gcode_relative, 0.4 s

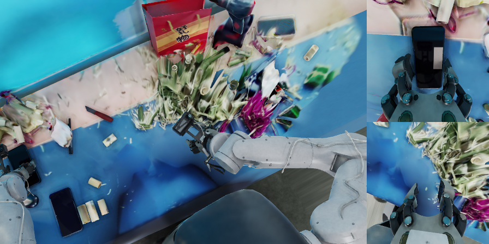R 394 -104 112, 51 24 -83, 42 -91 -1, 52. L 581 471 14, 47 0 -88, 1 -100 0, 74. Camera 210 28 1276, 20 -10 -97, -46 -89 0

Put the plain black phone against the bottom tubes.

T1 G91 G1 X10.5 Y-57.7 Z0.8 A-0.1 B-0.6 C-9.3 S51.8
T2 G91 G1 X0.0 Y0.0 Z0.0 A0.0 B0.0 C0.0 S58.2
